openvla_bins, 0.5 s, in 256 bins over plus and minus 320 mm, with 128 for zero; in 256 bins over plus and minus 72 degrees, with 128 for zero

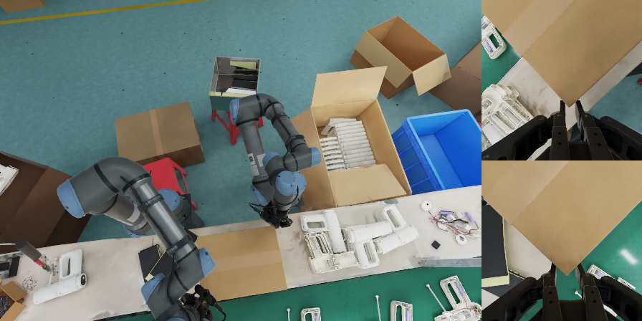R -151 552 924, 9 28 95, 79 56 -24, 31. L 150 281 1045, -4 69 73, -80 -46 39, 17. Camera 2049, 0 -40 -92

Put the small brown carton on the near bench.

127 130 129 128 128 128 205 129 128 130 128 128 129 164
